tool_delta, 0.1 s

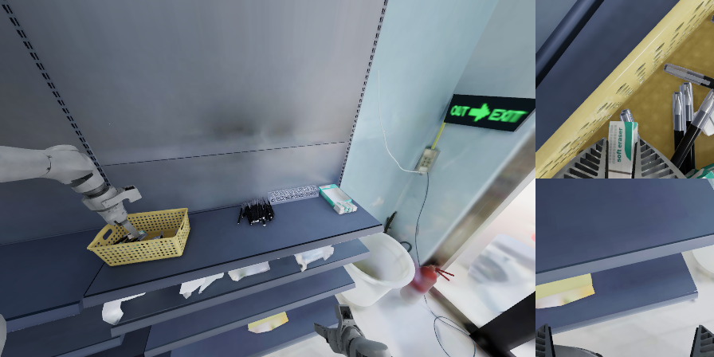R 255 860 272, 1 87 49, 100 -1 1, 119. L -569 548 483, 3 99 13, 80 5 -60, 22. Base. Camera 593, 0 50 86, 100 0 0

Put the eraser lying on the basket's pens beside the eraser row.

R500500500500500500500 L500500500500500500494 B500500500
